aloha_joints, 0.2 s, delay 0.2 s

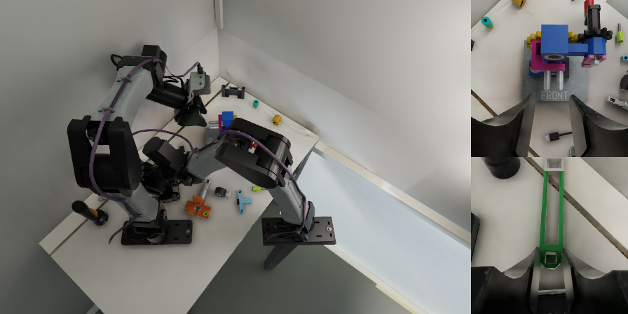R joints 67 116 58 23 -27 -16, 129 267 21, -13 85 -51, 99 14 -2, 25. L joints -4 91 75 -65 55 80, 290 66 176, 3 -82 -57, -100 -3 -1, 40. Camera -192 -8 837, 47 -2 -88, -2 -100 1
[-0.067, 1.583, 1.306, -1.142, 0.959, 1.396, 0.46, 1.165, 2.021, 1.014, 0.399, -0.470, -0.281, 0.28]

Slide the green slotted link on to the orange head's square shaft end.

[-0.067, 1.583, 1.306, -1.142, 0.959, 1.396, 0.46, 1.166, 1.977, 1.026, 0.357, -0.466, -0.281, 0.12]
